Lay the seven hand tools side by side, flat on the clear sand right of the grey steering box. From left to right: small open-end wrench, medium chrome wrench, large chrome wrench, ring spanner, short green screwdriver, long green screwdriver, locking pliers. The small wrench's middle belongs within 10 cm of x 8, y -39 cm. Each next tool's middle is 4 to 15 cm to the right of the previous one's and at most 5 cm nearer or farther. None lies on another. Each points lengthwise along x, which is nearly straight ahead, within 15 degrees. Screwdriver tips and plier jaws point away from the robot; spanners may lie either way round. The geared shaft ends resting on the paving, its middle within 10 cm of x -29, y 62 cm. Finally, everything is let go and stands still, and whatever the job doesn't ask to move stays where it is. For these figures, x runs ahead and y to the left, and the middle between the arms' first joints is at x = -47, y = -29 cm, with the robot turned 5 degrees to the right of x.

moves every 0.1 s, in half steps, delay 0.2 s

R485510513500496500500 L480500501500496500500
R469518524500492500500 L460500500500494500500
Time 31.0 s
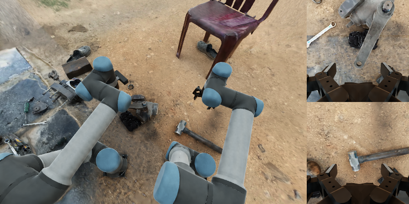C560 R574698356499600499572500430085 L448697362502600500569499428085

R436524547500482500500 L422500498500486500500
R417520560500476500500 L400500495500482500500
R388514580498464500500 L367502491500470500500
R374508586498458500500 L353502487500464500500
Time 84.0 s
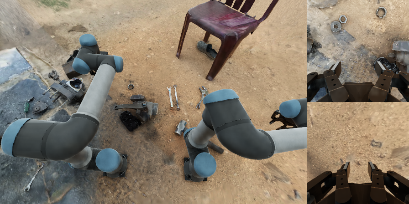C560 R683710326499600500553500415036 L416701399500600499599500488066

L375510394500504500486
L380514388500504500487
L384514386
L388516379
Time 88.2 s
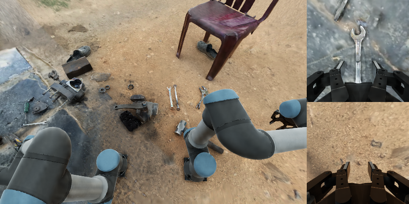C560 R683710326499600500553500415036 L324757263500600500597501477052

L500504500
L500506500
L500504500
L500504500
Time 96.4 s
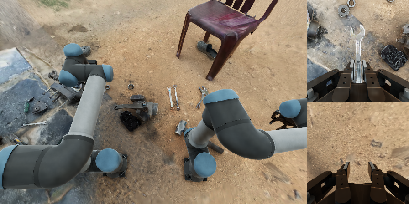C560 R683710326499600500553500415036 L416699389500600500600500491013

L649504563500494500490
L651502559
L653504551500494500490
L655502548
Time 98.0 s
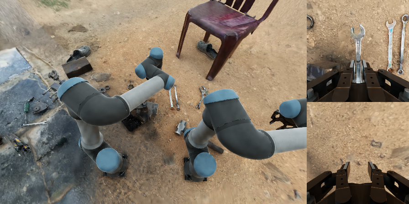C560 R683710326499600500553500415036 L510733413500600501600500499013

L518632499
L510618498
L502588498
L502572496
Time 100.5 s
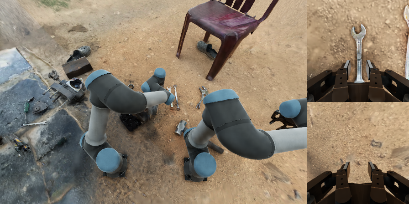C560 R683710326499600500553500415036 L514767413499600500600501500031

L488352499500496498500
L482340499500490498500
L470330495502484498500
L462332492502480500500
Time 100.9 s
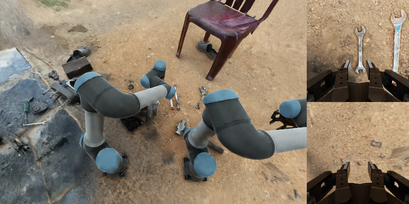C560 R683710326499600500553500415036 L512747412499600499600501501031

L445336487502476500500
L437340485502474498500
L421364480502474498500
L411382476502474498500
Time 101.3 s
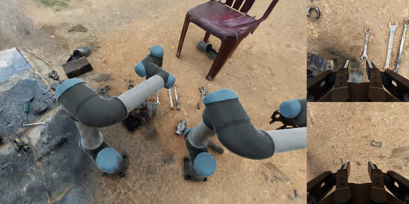C560 R683710326499600500553500415036 L505719410499600499599501514031

L388428469502474500500
L374458464502472500500
L354488459500470500506
L346490456500466498506
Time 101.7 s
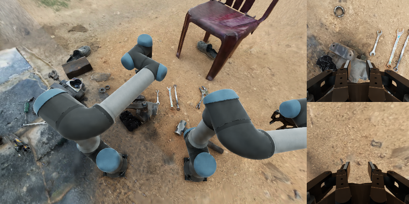C560 R683710326499600500553500415036 L488701405500600500596501529031

L340494454502464498507
L342494454502462500500
L342496454502462500500
L342494454500462500500
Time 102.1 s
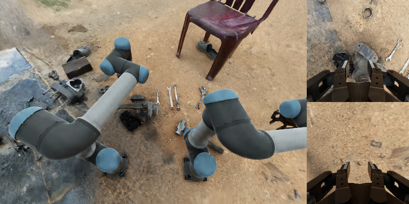C560 R683710326499600500553500415036 L461700398500600500587500548037

L341496452500462500514
L342496454500462500514
L342502454500462500513
L342504454502462500500
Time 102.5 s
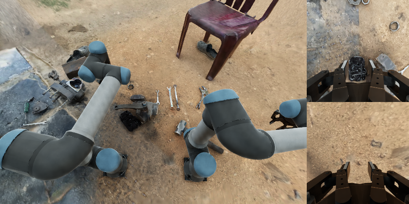C560 R683710326499600500553500415036 L432700390500600499574500568045

L343508452502460500500
L341510452502460500500
L344516454500462500500
L344520454500464500500
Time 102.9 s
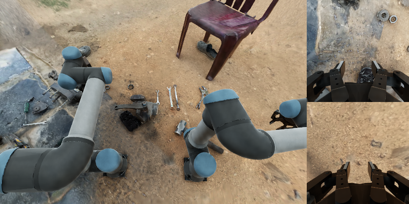C560 R683710326499600500553500415036 L404702381500600500555500583052

L346524456500464500500
L344526456500464500500
L346530458500464500500
L346532458502466500500
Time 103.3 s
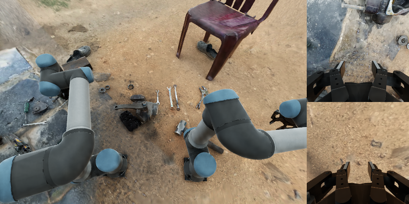C560 R683710326499600500553500415036 L375706373500600499535500594052

L346538458502468500500
L348542457502470500500
L350548457500470500500
L352552459500472500500
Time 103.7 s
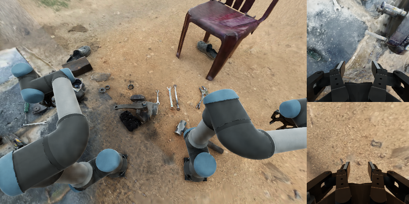C560 R683710326499600500553500415036 L348713365500600500514500599052

L354560459500474500500
L356566459500476502500
L362578461500480502500
L366586465500482502500
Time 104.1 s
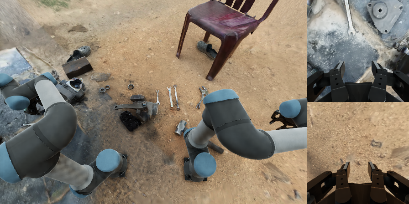C560 R683710326499600500553500415036 L321723358501600500497500600052

L386596470502490500500
L403598473
L433594481
L453586486
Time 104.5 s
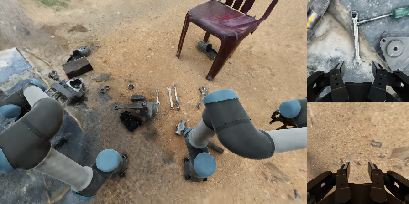C560 R683710326499600500553500415036 L297742351500600500488500599052

L478564493
L488550495
L496524498
L498512498
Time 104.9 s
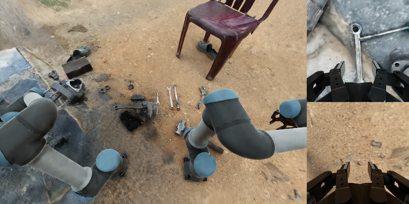C560 R683710326499600500553500415036 L291754349500600500488500599052

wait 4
L500502500500498500500
L498504500500496500500
L498506500500494500500
L498506502500494500500
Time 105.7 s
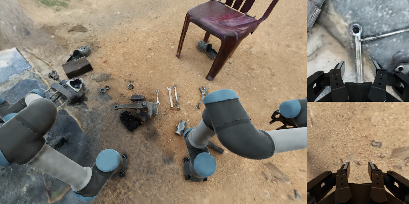C560 R683710326499600500553500415036 L291757349500600500487500599052

L498504502500494500500
L498504502500494500500
L498504502
L498504502
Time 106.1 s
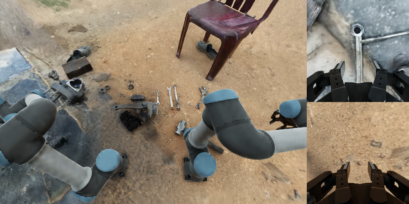C560 R683710326499600500553500415036 L291758349500600500484500599052

L500504502
L500504502
L500506502
L500506502
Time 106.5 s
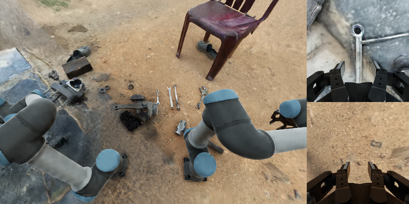C560 R683710326499600500553500415036 L290759349500600500482500598052

L500506502
L500504500
L500504500
L502504500
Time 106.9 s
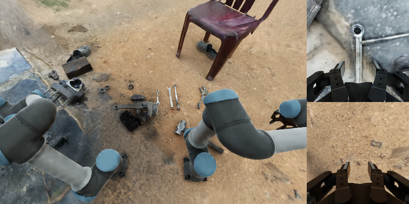C560 R683710326499600500553500415036 L290759349500600500482500598052

L502506502
L502506502
L500500500
L500500500
hold
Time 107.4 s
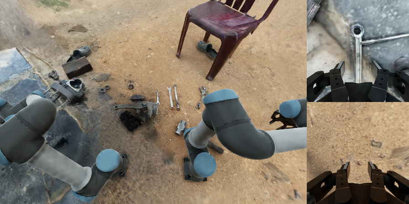C560 R683710326499600500553500415036 L290760349500600501482499598052

hold
L500498500
L500496500
hold
L500494500
L500492502
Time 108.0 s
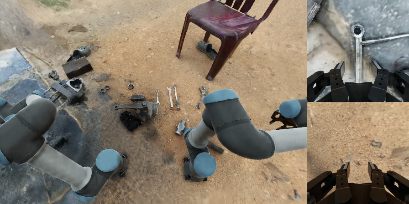C560 R683710326499600500553500415036 L290760349500600500482500598052

L500492502
L500490502500500502488
L500490502502500502488
L500490502502500502489
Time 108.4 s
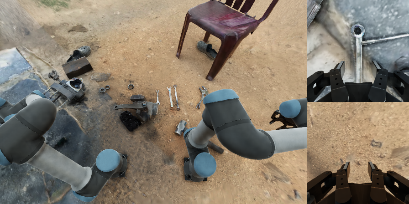C560 R683710326499600500553500415036 L290760349501600500482500598051

L500492502502500500491
L500492502500500500492
L500492502500500500493
L498494502
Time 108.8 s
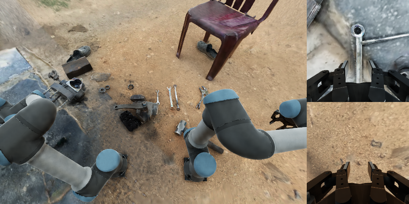C560 R683710326499600500553500415036 L290759349500600501482500598035

L498494502
L498496502
hold
hold
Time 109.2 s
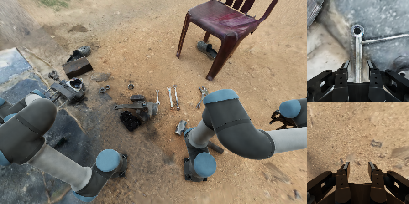C560 R683710326499600500553500415036 L290759349500600500482500598032

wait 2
L500500500500500500494
L500500500500500500494
L500500500500500500487
L500500500500500500493
L500500500500500500493
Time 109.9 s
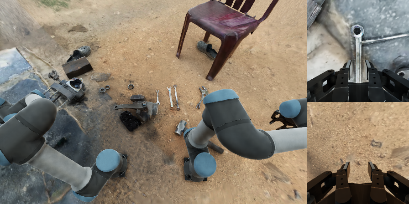C560 R683710326499600500553500415036 L290758349500600501482500598025

hold
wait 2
L500500500500500500494
L500502500500500500494
L500502500500500500482
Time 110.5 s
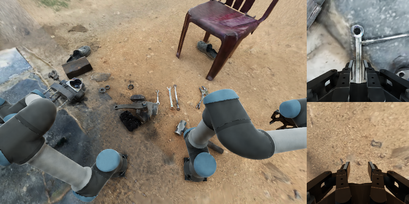C560 R683710326499600500553500415036 L290758349500600501482500598018

L500500500500500500487
L500502500500500500487
L500502500500500500488
L502498494
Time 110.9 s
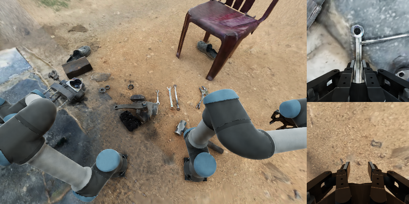C560 R683710326499600500553500415036 L290758349500600501482499598012

L503496488
L503486486
L501478484
L501460486
L502448490
L500442494
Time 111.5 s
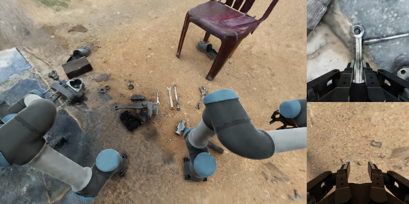C560 R683710326499600500553500415036 L291756347500600500482500598012

L498444496
L498456498
L498466498
L500482498
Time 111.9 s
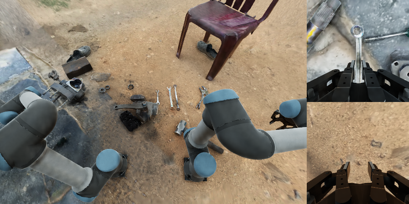C560 R683710326499600500553500415036 L291747347500600500482500598012

L498490498
L498496498
hold
hold
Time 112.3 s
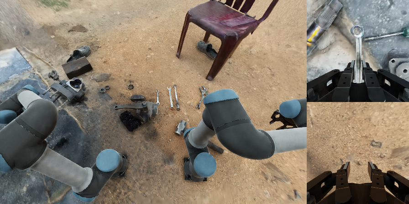C560 R683710326499600500553500415036 L291744346500600500482500598012

hold
L514482503
L528466509
L557438517500502500490
L575424520500504500490
L604406529500512500490
L618402532500518500490
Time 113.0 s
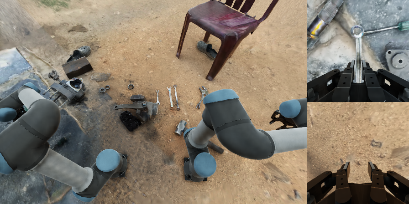C560 R683710326499600500553500415036 L297737348500600501483499598012

L632404538500524500490
L636412537500524500490
L642424541500526500490
L646432543500528500490
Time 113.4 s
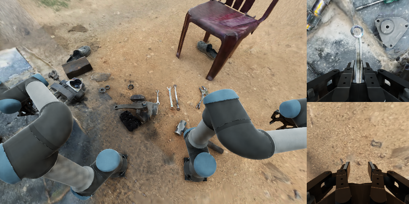C560 R683710326499600500553500415036 L321717355500600501495499600012

L650446543498532500490
L654454542498534500490
L656466542498534500490
L658472544500536500490
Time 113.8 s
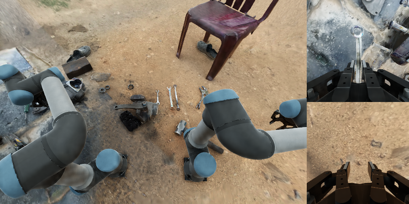C560 R683710326499600500553500415036 L344707361500600501512499599012

L658480544500536500490
L660486544500538500490
L660492544498538500490
L660496544498540500490
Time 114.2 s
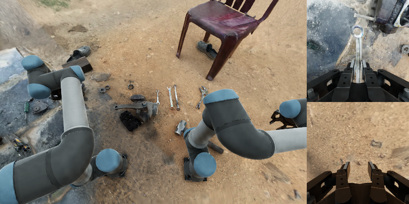C560 R683710326499600500553500415036 L372701369500600501533499594012

L660500544498540500490
L660502542500540500490
L660504542500540500490
L660504542500540500490
